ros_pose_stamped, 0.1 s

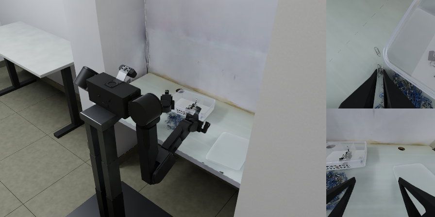R 443 -231 120, 93 0 -36, 0 -100 1, 99. L 506 88 24, 39 31 -86, 62 -78 0, 14. Camera -818 -1002 1214, 63 53 -56, 65 -76 0
right_pose: {position: {x: 0.4435, y: -0.2315, z: 0.1198}, orientation: {x: 0.824, y: 0.002, z: 0.566, w: 0.003}}
right_gripper: {position: 0.0994}
left_pose: {position: {x: 0.5060, y: 0.0882, z: 0.0241}, orientation: {x: -0.911, y: -0.320, z: -0.246, w: 0.084}}
left_gripper: {position: 0.0136}

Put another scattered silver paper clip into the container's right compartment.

right_gripper: {position: 0.0993}
left_pose: {position: {x: 0.5069, y: 0.0901, z: 0.0204}, orientation: {x: -0.910, y: -0.323, z: -0.243, w: 0.088}}
left_gripper: {position: 0.0234}
